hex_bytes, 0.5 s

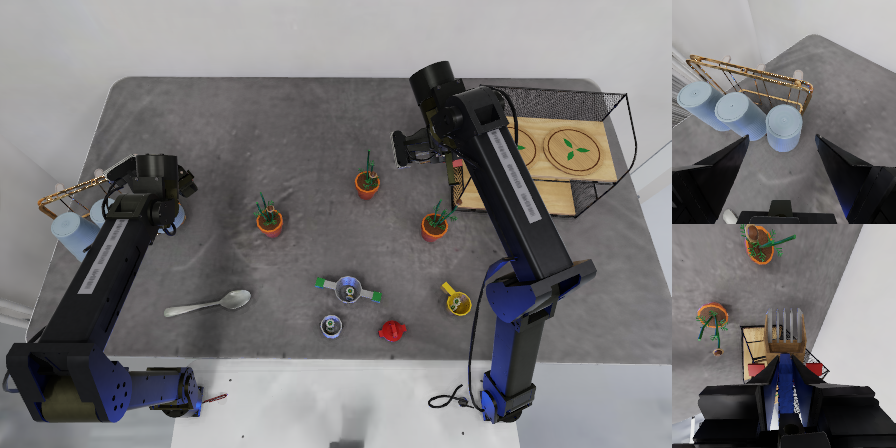R 202 634 459, 21 86 47, -13 -45 88, 14. L -380 721 380, -49 73 47, 72 3 70, 88. Camera 887, -1 91 41, 100 1 0

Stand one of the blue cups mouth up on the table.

73881490680F8097EFFFF7F77FF8077FE7F6804110
